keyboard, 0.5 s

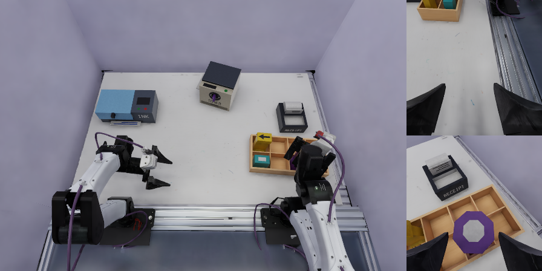R 374 817 353, 45 46 76, 86 2 -52, 85. L -135 841 291, 96 27 -3, -3 0 -100, 81. Camera 957, -1 88 47, 100 1 0

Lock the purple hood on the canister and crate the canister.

R> a9 r51 s16 x1
